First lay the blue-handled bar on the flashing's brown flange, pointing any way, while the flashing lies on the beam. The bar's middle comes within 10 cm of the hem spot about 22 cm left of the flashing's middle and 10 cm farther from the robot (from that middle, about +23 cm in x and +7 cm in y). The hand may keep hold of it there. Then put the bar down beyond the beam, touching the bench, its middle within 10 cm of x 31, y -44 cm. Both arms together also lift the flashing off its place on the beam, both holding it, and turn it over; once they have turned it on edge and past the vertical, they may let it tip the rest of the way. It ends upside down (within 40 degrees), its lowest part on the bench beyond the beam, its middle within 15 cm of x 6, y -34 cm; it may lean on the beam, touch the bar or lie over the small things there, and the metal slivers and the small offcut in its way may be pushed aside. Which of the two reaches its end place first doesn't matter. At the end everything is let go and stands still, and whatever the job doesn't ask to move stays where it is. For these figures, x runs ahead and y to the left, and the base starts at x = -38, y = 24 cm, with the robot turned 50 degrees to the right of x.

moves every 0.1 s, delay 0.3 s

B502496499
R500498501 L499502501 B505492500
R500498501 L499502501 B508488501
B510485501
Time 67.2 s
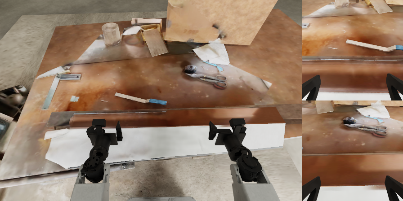C556 R577651324499537593600502500089e572640165 L453650325498536593600500502089e461641165 E500555

B511484501
B512484501
B512484500
B512484500
B511484501
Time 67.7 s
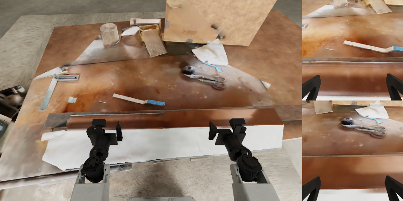C555 R577651326500537593600502499089e571640166 L453650327498536593600500502089e460641168 E500555

B511484501
B511484501
B511484501
B511484501
B511484501
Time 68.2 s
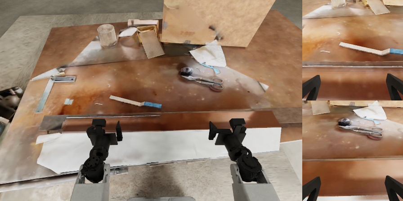C556 R573655325500537593600502499089e568644166 L449655326498536593600500502089e456645167 E500555

B512485501
B512485501
B512485501
B511484501
B511484501
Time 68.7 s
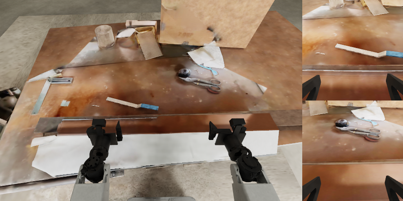C556 R576653321500537593600502499089e569642162 L452652323499536593600500501089e458643164 E500555

B511484501
B511484501
B512484501
B512484502
B512484501
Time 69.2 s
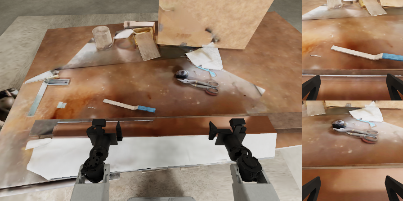C557 R582653323499537593600502500089e577643164 L458653323497536593600500503089e466643164 E500555

B511484501
B511484501
B511484501
B511484501
B511484501
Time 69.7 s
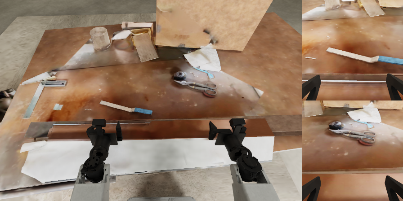C556 R578650325498537593600502501089e574639166 L454649325497536593600500503089e463640166 E500555

B511484502
B512484502
B512484501
B512484501
B511484501
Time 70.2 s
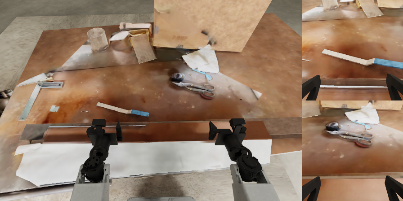C556 R578657322499537593600502501089e574646163 L454656322497536593600500503089e463646163 E500555

B511484501
B511485501
B511485501
B512484501
B512484501
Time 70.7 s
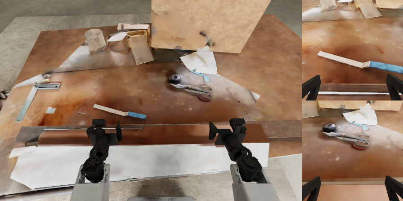C556 R574652326498537593600502501089e571641167 L450651326497536593600500503089e460642166 E500555

B512484501
B511484501
B511484501
B511484501
B511484502
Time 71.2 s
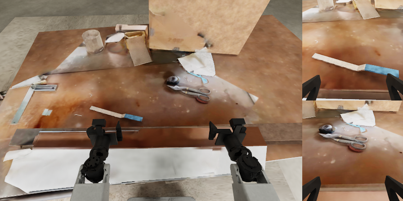C557 R582652321498537593600502501089e579642162 L458652321497536593600500504089e468642161 E500555

B509488501
B506492501
B503496501
hold
hold
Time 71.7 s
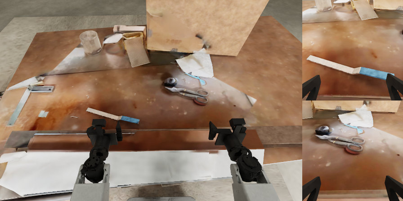C556 R578652325499537593600502501089e573641166 L454651326497536593600500503089e462642166 E500555

hold
L501502503497505503500
L501504506495510507500
L499505509494514510493
L496504508495511509493
L496506510492515512500
L499510513489522516494
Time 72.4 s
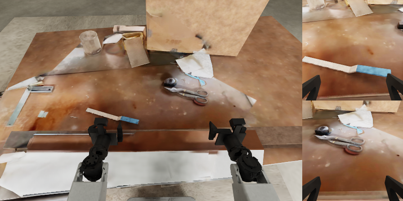C557 R576654323497537593600502502089e575643164 L454654322501539592600503498089e459644163 E500555

L499512517486529520494e404486549
L494513520484533524491e390476563
L493515522482537528494e382464578
L493518523479541531491e377452594
L489520525477545534494e376440609
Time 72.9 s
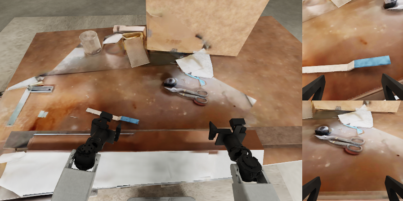C557 R576654323497537593600502502089e575643164 L455658325517551585595516472076e436643171 E500555

L483522527475549538491e380429622
L477523529473552542494e389421634
L470524531472554545491e403417641
L462525532471557548494e419417646
L456531534469560552494e437419650
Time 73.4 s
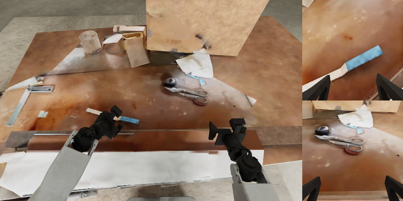C557 R576654323497537593600502502089e575643164 L461662330533567567573527437061e410637191 E500555

L451534534469560553500e452424646
L445534533470556553500e462428638
L439540536469558555500e476434637
L434546539468561558500e491439640
L432546540469558557500e500444633
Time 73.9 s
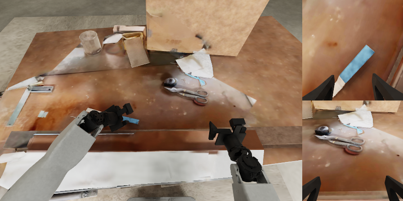C557 R576654323497537593600502502089e575643164 L468667335539579547543529415051e397630213 E500555

L430545540470556557500e508448627
L429538537473550553500e509452613
L429530535476543548500e508456599
L431521532480536543500e507461584
L437513529483529537500e506465570
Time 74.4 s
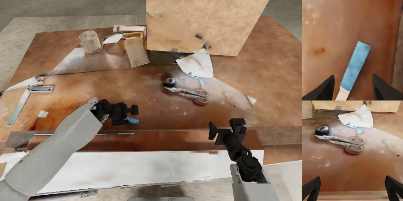C557 R576654323497537593600502502089e575643164 L470675338536589528513525404051e395625229 E500555

L444506526487522531500e505470556
L454500523491516524500e504476543
L468496519494510516500e503483529
L483493515498504508500e502490516
L497494509
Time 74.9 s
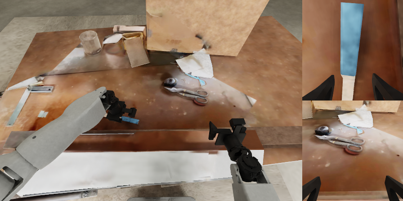C557 R576654323497537593600502502089e575643164 L457684342511599504477506403051e395617247 E500555

L500499502
L501503498
L501502498
hold
hold
